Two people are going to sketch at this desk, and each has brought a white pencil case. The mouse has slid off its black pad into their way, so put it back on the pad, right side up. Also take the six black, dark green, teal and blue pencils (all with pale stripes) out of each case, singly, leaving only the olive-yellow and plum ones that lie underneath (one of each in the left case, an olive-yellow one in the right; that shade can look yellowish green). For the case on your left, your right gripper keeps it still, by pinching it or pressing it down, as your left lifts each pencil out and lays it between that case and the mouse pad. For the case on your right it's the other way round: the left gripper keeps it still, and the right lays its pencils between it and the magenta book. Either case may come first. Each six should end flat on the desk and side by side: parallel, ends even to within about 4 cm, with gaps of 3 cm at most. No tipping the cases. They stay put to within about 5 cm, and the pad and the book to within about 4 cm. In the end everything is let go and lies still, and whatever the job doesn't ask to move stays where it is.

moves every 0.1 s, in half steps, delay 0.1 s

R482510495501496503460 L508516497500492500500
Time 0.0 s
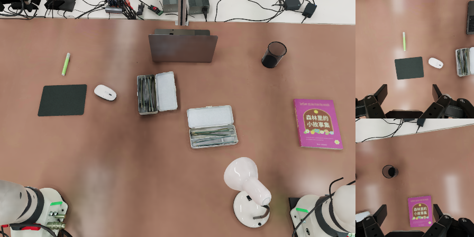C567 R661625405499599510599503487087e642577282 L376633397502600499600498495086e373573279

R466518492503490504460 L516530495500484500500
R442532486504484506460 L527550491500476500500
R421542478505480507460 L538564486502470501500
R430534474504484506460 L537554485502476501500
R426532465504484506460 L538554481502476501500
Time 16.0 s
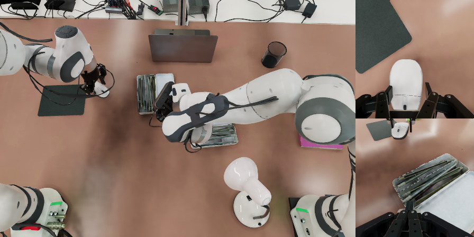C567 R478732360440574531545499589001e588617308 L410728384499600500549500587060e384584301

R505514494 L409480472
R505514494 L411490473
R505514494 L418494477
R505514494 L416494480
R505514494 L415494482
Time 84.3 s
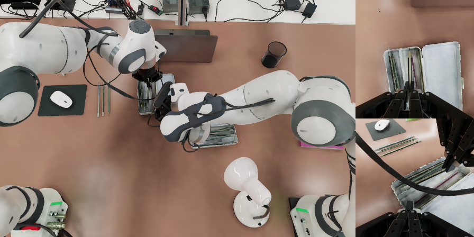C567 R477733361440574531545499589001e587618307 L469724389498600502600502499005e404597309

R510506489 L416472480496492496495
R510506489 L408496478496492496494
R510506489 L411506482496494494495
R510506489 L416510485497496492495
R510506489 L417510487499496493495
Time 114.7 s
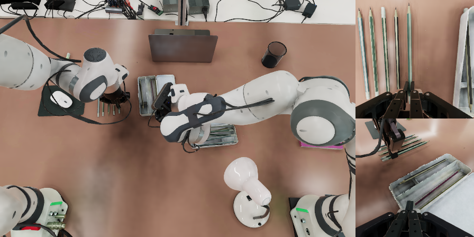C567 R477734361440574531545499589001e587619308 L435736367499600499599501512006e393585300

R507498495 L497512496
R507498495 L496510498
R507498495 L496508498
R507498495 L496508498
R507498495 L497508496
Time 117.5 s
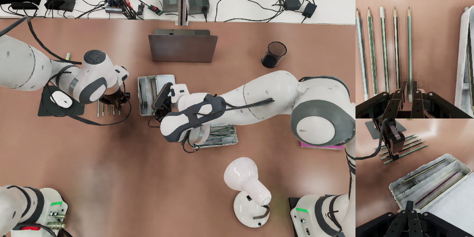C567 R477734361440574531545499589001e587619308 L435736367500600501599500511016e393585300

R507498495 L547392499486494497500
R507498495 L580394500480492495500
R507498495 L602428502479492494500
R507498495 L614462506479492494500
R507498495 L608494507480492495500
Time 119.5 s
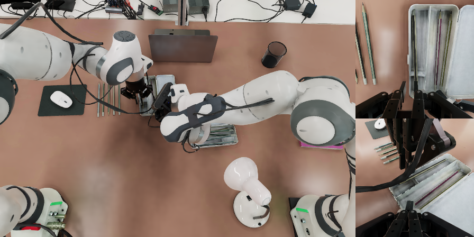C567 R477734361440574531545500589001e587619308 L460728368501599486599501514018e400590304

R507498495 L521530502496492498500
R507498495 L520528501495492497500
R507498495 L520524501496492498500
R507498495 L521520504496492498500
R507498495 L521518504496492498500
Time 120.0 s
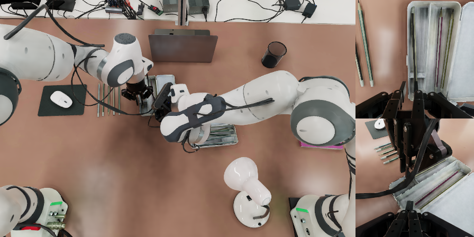C567 R477734361440574531545500589001e587619308 L460730367501599486599501515018e400591305

R507498495 L521518504496492498500
R507498495 L521516504496492498500
R507498495 L519516503496492498500
R507498495 L517512502497494496500
R507498495 L512508499
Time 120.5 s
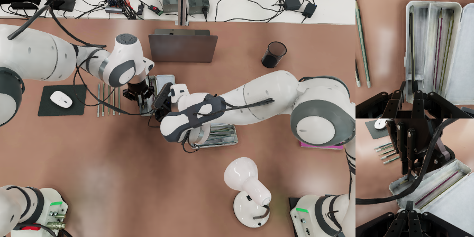C567 R477734361440574531545500589001e587619308 L461731368501599486599501517018e401592306

R507498495 L505504498
R507498495
R507498495
R507498495
R507498495
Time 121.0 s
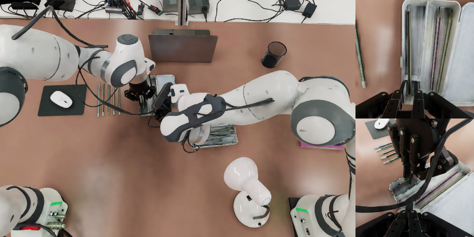C567 R477734361440574531545500589001e587619308 L463733368503599485598500519018e402593307

R507498495 L496498500
R507498495 L496496500
R507498495 L496496498
R507498495 L496498498
R507498495 L496498498
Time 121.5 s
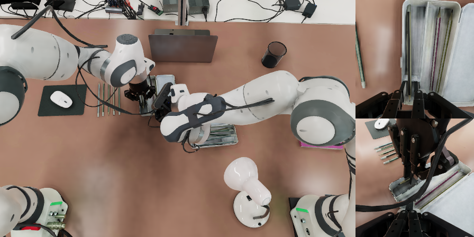C567 R477734361440574531545500589001e587619308 L463733368503599485598500519018e401593307

R507498495 L496498498500502500482
R507498495 L496498498500502500482
R507498495 L496498498500502500482
R507498495 L496498498500502500494
R507498495 L496498498500502500494
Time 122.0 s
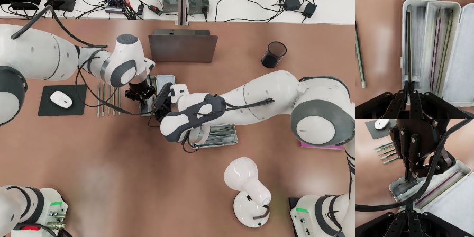C567 R477734361440574531545500589001e587619308 L463733368503599485598500519006e401593307

R507498495 L496496498500502500494
R507498495 L498496495
R507498495 L498494490
R507498495 L499494484
R507498495 L502492479
R507498495 L502492474
R507498495 L501492471
R503492499 L500492478
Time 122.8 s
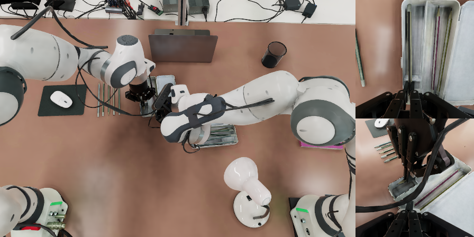C567 R478735360440575530545500589001e587619308 L464733366503599484598500518006e401593306

R501488503 L499492484
R500486504 L499492488
R500486504 L499492493
R498486504 L499492493
R498488504 L500492496
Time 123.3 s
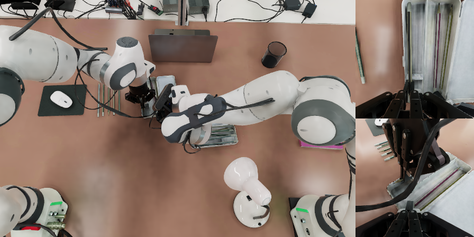C567 R478736359441575529545500590001e587619308 L463732365503599484599500517006e401592306

R496490503 L501494498
R496494503
hold
hold
L498504504
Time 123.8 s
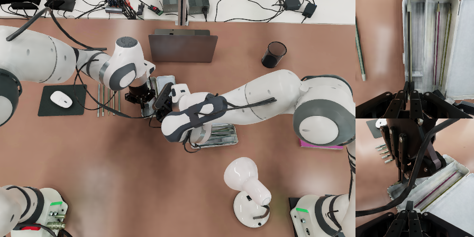C567 R478734360440575530544500590001e588617307 L464731364503599485598499518006e401591304

L498504504
L498504504
hold
hold
hold
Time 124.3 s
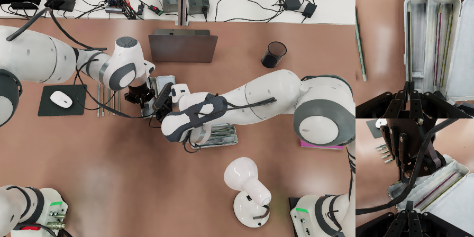C567 R478734360440575530544500590001e588617307 L463731364503599485598500518006e401591304

hold
R498492499500494500500
R498482499500488500500
R500474491500488500500
R502466483502490501500
R504470470502492501500
R505478460502494501500
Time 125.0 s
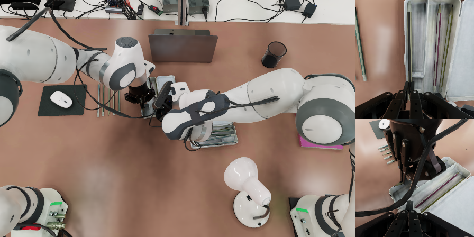C567 R478732359440575527542500591001e589616307 L463731364503599485598500518006e401591304

R505486467
R505492480
R505496494
R504498500
R503500504
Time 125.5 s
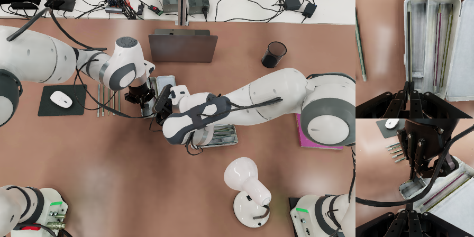C567 R478731354439575525540501592001e589614306 L463731364503599485598500518006e401591304

R503502504
R501504503
R501508503
R499512502
R500516500
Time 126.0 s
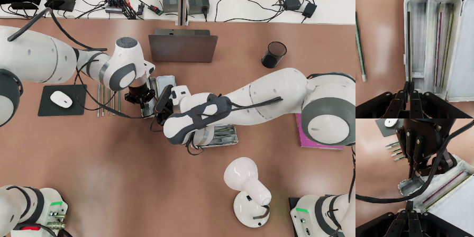C567 R479732354440576525540501592001e590614307 L463732364503599485598500518006e401591305

R500518500
R500518500
R500516500
R500516500
R500516500
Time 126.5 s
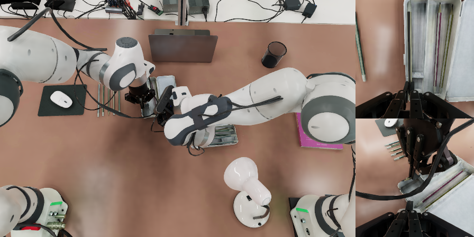C567 R479732354440575526540500592001e590615308 L463732364503599485598500518006e401591305

R500516500
R500516500
R500516500
R500516500
R500516500
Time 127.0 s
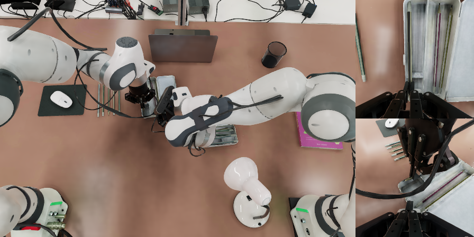C567 R479732354439574527540499592001e591615309 L464732364503599485598500518006e401591305

R500516500
R500516500
R500516500 L501498494
R500516500 L504496488
R500516500 L505496485
R500516500 L507494481
R500516500 L507490481
R500516500 L505484482
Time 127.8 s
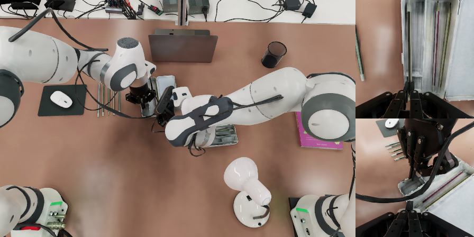C567 R479732354439574527540500592001e591615309 L464732364503599485598500518006e401591305

R500516500 L502470483
R500516500 L500454487
R500516500 L495434488
R500516500 L488418487
R500516500 L460418491504500502494
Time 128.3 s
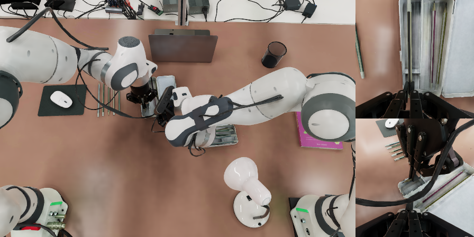C567 R479732354439574527540500592001e591615309 L465729363503599485598500517006e401590303

R500516500 L433426495508502502494
R500516500 L429444494508502502494
R500516500 L407472494510506503494
R500516500 L395494494512510504494
R500516500 L399506496513510502494
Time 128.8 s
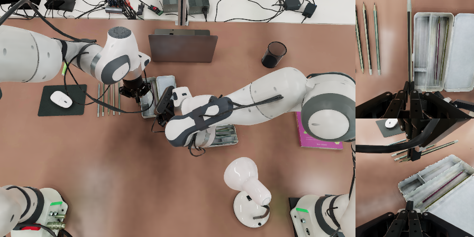C567 R479732354439574527540500592001e591615309 L458720366502599489598500519006e397585298

R500516500 L406528495515512501494
R500516500 L420540494515512501494
R500516500 L433544491513512502494
R500516500 L452530489509510500494
R500516500 L467530490508510502494
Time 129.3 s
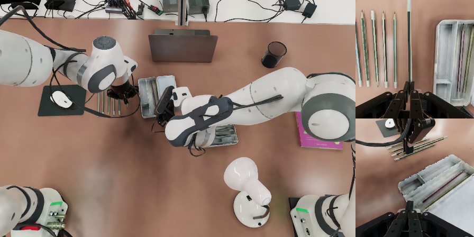C567 R479732354439574527540500592001e591615309 L445727367500600496599500516006e394584298

R500516500 L476532495506510501494
R500516500 L480534495506508501494
R500516500 L485530495504506500494
R500516500 L487528496504506500494
R500516500 L487524494504506500494
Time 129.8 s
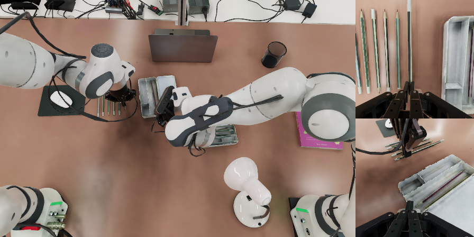C567 R479732354439574527540500592001e591615309 L442732367500600498599500514006e394585299

R500516500 L489522495
R500516500 L490516493
R500516500 L490514493
R500516500 L491514491
R500516500 L490512493
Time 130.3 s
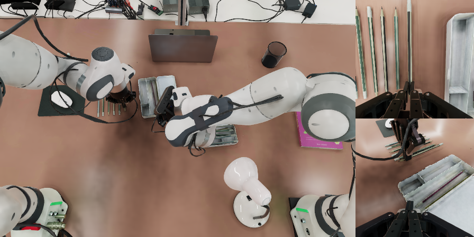C567 R479732354439574527540500592001e591615309 L442736367500600499599500513006e395586301

R500516500 L490512493
R500516500 L490508493
R500516500 L493506492
R500516500 L493502492
R500516500 L493502492
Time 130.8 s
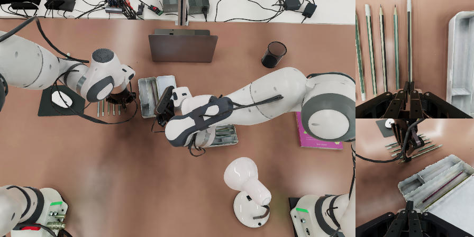C567 R479732354439574527540500592001e591615309 L441738367500600499599500513006e396587302

R500516500 L492500494
R500516500 L492500494
R500516500 L492500494
R500516500 L495500493
R500516500 L496498494
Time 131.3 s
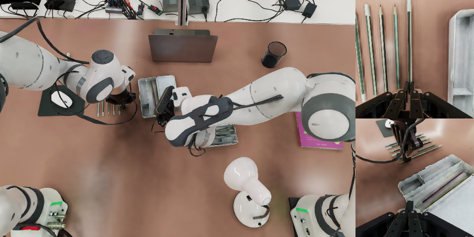C567 R479732354439574527540500592001e591615309 L441738367500600500599500512006e396587302

R500516500 L497494496
R500516500 L498494499
R500516500 L498492499
R500516500 L498492499
R500516500 L498492499
R500516500 L498492499
R500516500 L498494499
R500516500 L497496496
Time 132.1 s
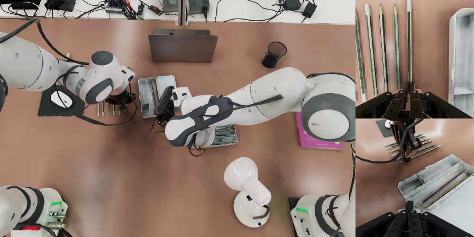C567 R479732354439574527540500592001e591615309 L441738367500600500599500511006e396587302

R500516500
R500516500
R500516500
R500516500
R500516500
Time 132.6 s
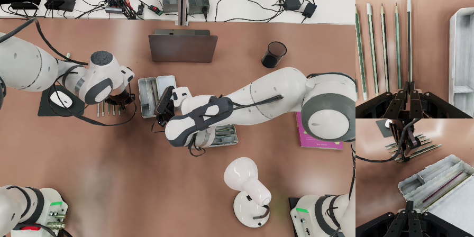C567 R479732354439574527540500592001e591615309 L441738366500600501599500511006e396586301

R500516500
R500504500 L502486501501500503514
R500492500 L502472501502500505512
R503474499494500504500 L505444498503506504512
R504456497488500505500 L511420496505514503500
R521430495485496504500 L521402486506524496500
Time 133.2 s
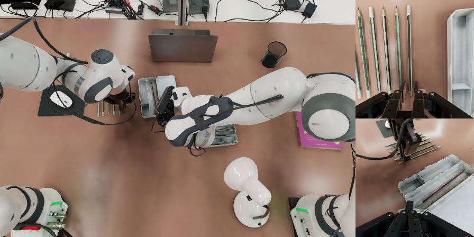C567 R479732354438574526540500592001e592614309 L441734366499600501600501509018e395585298

R540408491483492498500 L529394474507532495500
R565406486486488493500 L542406456507538490500
R585412478486488488500 L553420444505540489500
R580432475490490488500 L548446450503530490500
R586450472491490487500 L554466446504532488500
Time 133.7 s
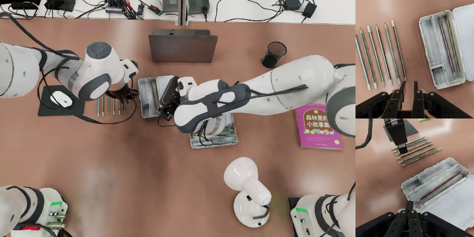C567 R484723354437576517534507594001e599606308 L447718363501600507600499491018e391578287

R591462470490488484500 L561476446504534487500
R577472476491490487500 L559486454504530487500
R582472479495486484500 L568490449507532486500
R588470481497484483500 L573494447508534484500
R575470484499484484500 L565494455507530486500
